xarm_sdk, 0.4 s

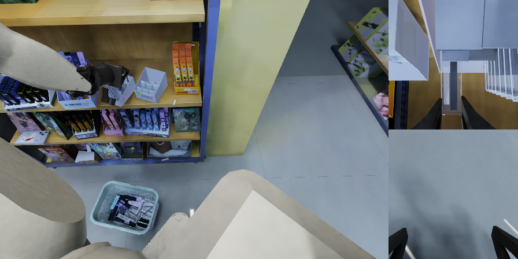R 473 -328 52, 77 -6 -63, 3 -99 13, 89. L 363 644 675, 81 28 -52, -33 94 0, 20. Base. Head 40 58. Camera 106 86 1156, 41 35 -84, 65 -76 0
right.set_servo_cartesian([473.3, -327.5, 51.9, 168.4, -49.9, 10.8])
right.set_gripper_position(841)
left.set_servo_cartesian([363.2, 643.7, 675.0, -179.8, 58.7, -160.5])
left.set_gripper_position(186)
base.move(0.0, 0.0, 0.0)
head.move(40.3, 58.2)

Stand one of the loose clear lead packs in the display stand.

right.set_servo_cartesian([473.2, -327.5, 52.0, 168.4, -49.9, 10.8])
right.set_gripper_position(840)
left.set_servo_cartesian([362.3, 643.7, 665.4, -180.7, 59.0, -159.5])
left.set_gripper_position(77)
